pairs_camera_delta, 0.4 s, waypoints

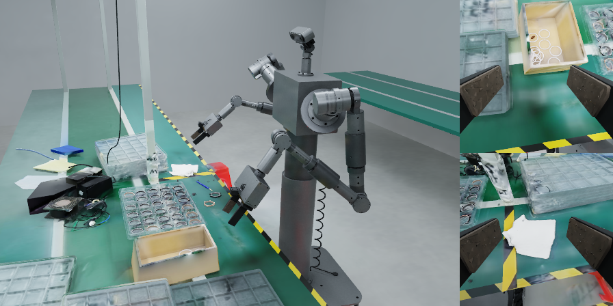R -184 -73 2179, -75 66 7, -21 -34 92, 78. L 2 204 1363, -56 81 17, -21 -33 92, 78. Base. Head 0 30. Camera 837, 0 -94 -34

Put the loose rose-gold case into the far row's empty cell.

R: position x=+0 y=+0 z=+0 rotation rx=-0.1 ry=-0.1 rz=+0.0 | L: position x=+0 y=+0 z=+0 rotation rx=+0.0 ry=+0.0 rz=-0.1 | base forward=+18 left=+8 turn_left=-0.4
